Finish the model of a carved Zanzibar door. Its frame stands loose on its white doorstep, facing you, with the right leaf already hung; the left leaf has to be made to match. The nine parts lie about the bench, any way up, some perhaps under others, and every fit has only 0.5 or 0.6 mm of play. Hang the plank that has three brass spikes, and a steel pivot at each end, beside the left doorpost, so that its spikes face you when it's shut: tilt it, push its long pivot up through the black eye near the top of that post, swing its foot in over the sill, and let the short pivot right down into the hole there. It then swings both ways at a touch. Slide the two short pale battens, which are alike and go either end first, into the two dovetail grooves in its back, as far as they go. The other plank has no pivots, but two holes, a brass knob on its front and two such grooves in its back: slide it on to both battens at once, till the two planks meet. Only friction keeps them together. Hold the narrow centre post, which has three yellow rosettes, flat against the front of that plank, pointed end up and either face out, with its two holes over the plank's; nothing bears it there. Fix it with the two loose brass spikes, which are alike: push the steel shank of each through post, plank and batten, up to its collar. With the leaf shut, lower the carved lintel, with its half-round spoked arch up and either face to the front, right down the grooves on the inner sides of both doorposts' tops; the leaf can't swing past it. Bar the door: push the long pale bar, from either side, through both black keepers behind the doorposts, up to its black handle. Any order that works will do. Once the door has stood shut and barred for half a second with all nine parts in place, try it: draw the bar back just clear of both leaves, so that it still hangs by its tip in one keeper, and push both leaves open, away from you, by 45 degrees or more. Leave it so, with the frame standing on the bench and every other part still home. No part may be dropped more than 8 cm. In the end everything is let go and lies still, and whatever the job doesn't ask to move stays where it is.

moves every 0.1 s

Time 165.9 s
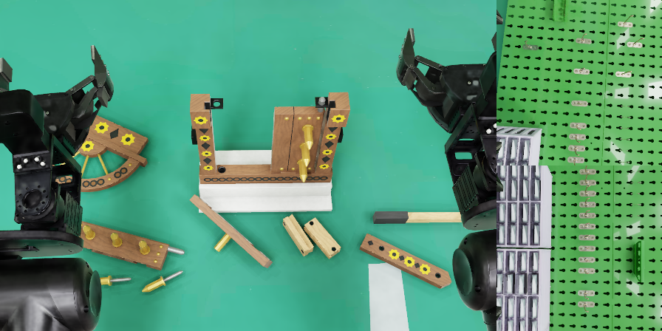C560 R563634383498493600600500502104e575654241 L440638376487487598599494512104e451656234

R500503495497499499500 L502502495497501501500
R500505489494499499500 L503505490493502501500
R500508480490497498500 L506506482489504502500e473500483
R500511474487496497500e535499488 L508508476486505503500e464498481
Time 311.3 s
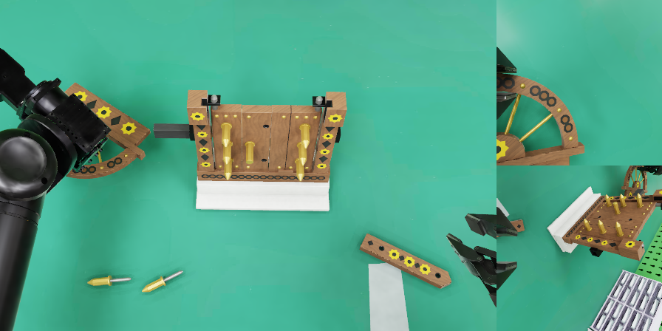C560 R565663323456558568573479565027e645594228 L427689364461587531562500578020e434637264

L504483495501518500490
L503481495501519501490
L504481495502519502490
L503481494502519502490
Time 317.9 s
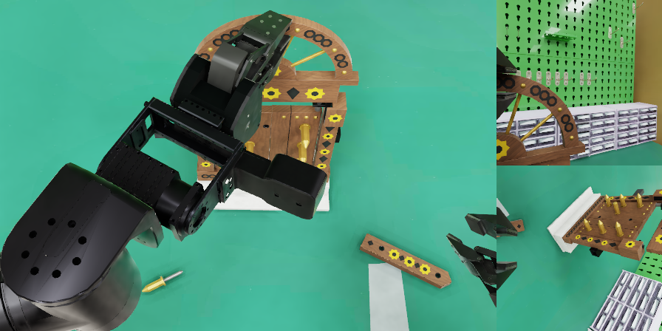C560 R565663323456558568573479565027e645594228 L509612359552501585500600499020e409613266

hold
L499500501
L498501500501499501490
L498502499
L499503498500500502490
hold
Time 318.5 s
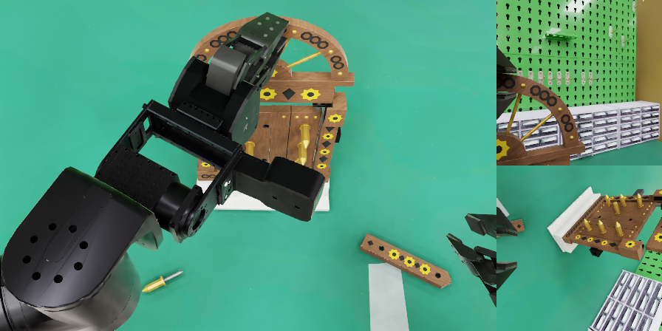C560 R565663323456558568573479565027e645594228 L508613359551502586498600499020e408613266

hold
hold
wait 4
L500500500500500499490
L499500500499500498490
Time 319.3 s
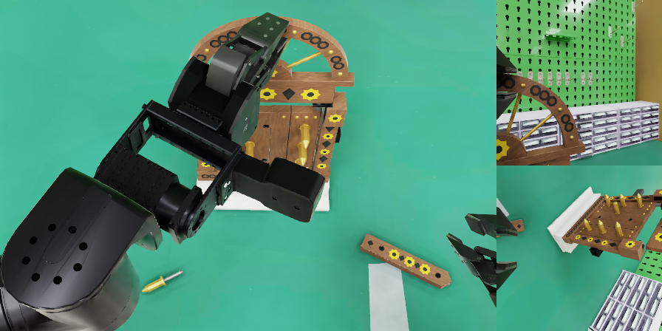C560 R565663323456558568573479565027e645594228 L508613358551501586498600499020e408613266

L498502500499500497490
L498501500500500497490
L498503500
L498503500500500498490
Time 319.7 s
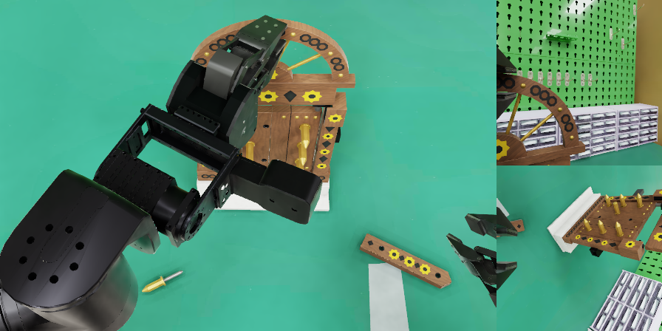C560 R565663323456558568573479565027e645594228 L508613358552500586501600499020e408614265

L497503502
L497504503
L496503502
L496502500
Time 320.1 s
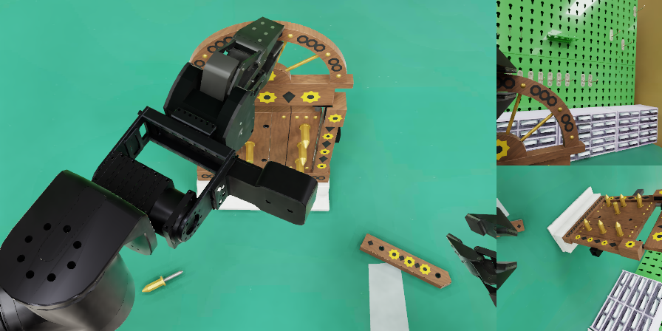C560 R565663323456558568573479565027e645594228 L507614358552499586502600500020e408614264

L497503500
L500503501
L501503500499499501490
L502503499
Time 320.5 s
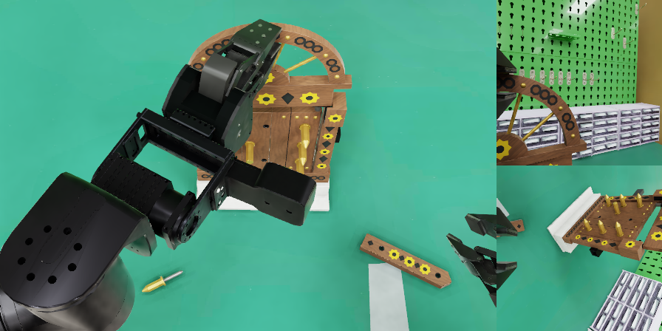C560 R565663323456558568573479565027e645594228 L507615358551500586501600499020e408614264

L503502499500500501490
L503503501500501502490
L503503500
L503503498
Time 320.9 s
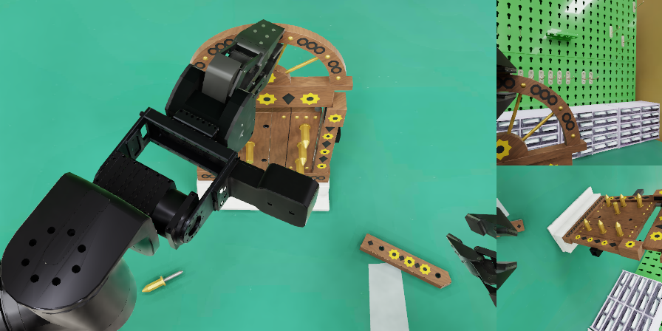C560 R565663323456558568573479565027e645594228 L507615358551501586499600500020e408614265

L503504499
L503505499499500501490
L503506500
L503507500
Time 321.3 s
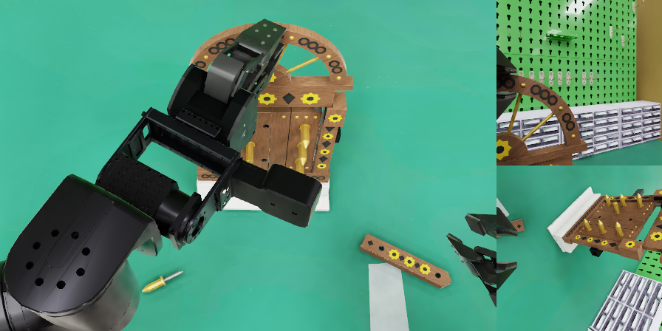C560 R565663323456558568573479565027e645594228 L508615358551500586498600501020e408614265

L502507500
L502507499
L502507499
L502507499
L502507499
L502506499
L502506499
L502506499
L502506499
L502506499
L502506499
L502506499
L502506499
L501503497499500502490
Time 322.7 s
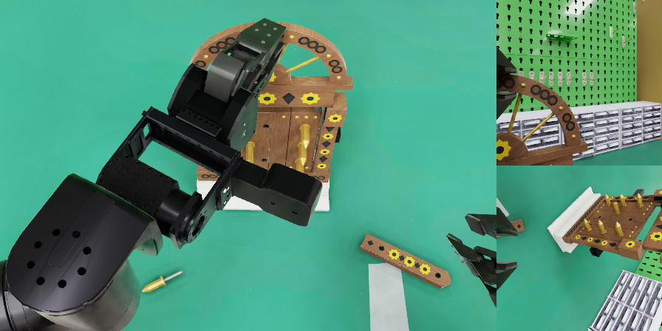C560 R565663323456558568573479565027e645594228 L508615358551501586498600500020e408614265

L500501496501500503490
L499498497
L497498501
L497498503
